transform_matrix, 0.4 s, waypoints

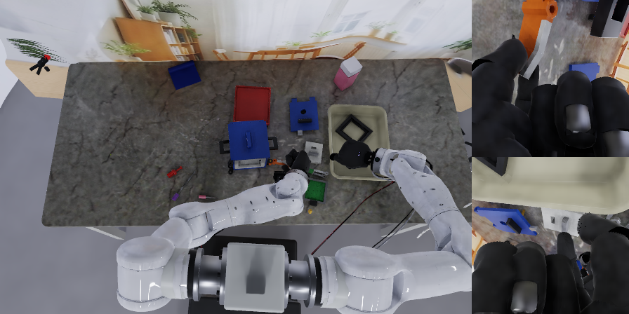R 412 -315 104, -5 20 -98, -69 -71 -11, 15, tips -5 -132 208, 1 -147 195, -25 -123 111, 3 -113 108, 6 -116 93. L 403 -137 42, 10 26 -96, 86 -51 -5, 5, tips 27 148 190, 31 155 178, -4 137 98, 19 125 96, 23 129 78. Camera -14 32 1277, 34 2 -94, 4 -100 0
right matrix: 0.721 -0.692 -0.047 0.412 -0.671 -0.713 0.203 -0.315 -0.174 -0.114 -0.978 0.104; gripper: 0.015; thumb: -0.005 -0.132 0.208; index: 0.001 -0.147 0.195; middle: -0.025 -0.123 0.111; ring: 0.003 -0.113 0.108; little: 0.006 -0.116 0.093
left matrix: 0.506 0.856 0.103 0.403 0.817 -0.515 0.261 -0.137 0.277 -0.048 -0.960 0.042; gripper: 0.005; thumb: 0.027 0.148 0.190; index: 0.031 0.155 0.178; middle: -0.004 0.137 0.098; ring: 0.019 0.125 0.096; little: 0.023 0.129 0.078

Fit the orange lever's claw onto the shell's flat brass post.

right matrix: 0.726 -0.686 -0.053 0.412 -0.666 -0.720 0.196 -0.315 -0.173 -0.107 -0.979 0.103; gripper: 0.018; thumb: -0.004 -0.133 0.207; index: 0.001 -0.146 0.194
left matrix: 0.424 0.903 0.073 0.407 0.863 -0.427 0.270 -0.140 0.274 -0.051 -0.960 0.041; gripper: 0.000; thumb: 0.027 0.147 0.190
